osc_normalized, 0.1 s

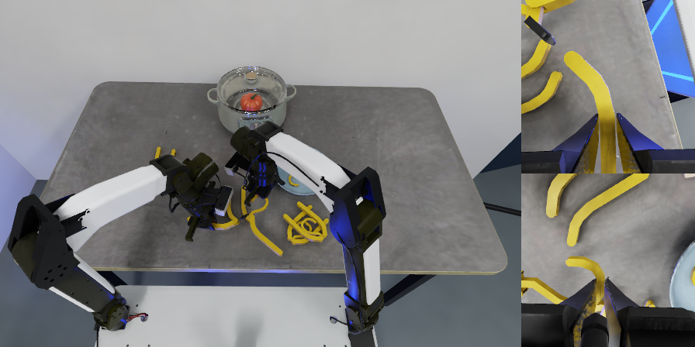R 293 -62 109, -1 -1 -100, 86 -51 0, 6. L 208 72 99, -8 -27 -96, -96 27 0, 12. Camera -151 -42 852, 57 -1 -82, 0 -100 2

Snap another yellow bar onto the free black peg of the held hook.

[0.000, 0.000, 0.000, 0.000, 0.000, 0.000, 1.00, -0.001, 0.002, -0.004, 0.000, 0.000, 0.000, 1.00]
